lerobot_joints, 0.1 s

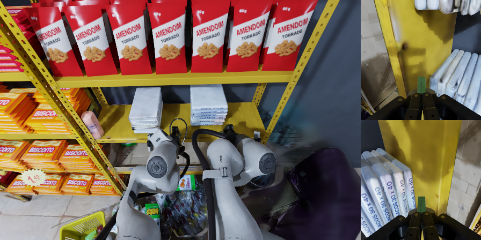R joints -27 -55 33 -161 78 151 38, 458 -274 39, 80 14 -58, -59 5 -81, 0. L joints 25 -39 -68 -142 -47 172 -89, 473 -56 36, 78 -23 -57, 58 -5 81, 0. Camera -62 -47 752, 66 -3 -75, -8 -100 -3
{"right_j1.pos": -27.2, "right_j2.pos": -55.4, "right_j3.pos": 33.0, "right_j4.pos": -161.5, "right_j5.pos": 78.0, "right_j6.pos": 151.1, "right_j7.pos": 38.2, "right_grip.pos": 0, "left_j1.pos": 24.7, "left_j2.pos": -39.3, "left_j3.pos": -68.1, "left_j4.pos": -142.2, "left_j5.pos": -47.3, "left_j6.pos": 172.5, "left_j7.pos": -88.7, "left_grip.pos": 0}

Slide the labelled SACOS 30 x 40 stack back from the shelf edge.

{"right_j1.pos": -29.6, "right_j2.pos": -48.8, "right_j3.pos": 30.2, "right_j4.pos": -158.6, "right_j5.pos": 80.0, "right_j6.pos": 152.1, "right_j7.pos": 30.8, "right_grip.pos": 0, "left_j1.pos": 32.9, "left_j2.pos": -37.2, "left_j3.pos": -74.7, "left_j4.pos": -136.5, "left_j5.pos": -45.0, "left_j6.pos": 172.3, "left_j7.pos": -91.0, "left_grip.pos": 0}
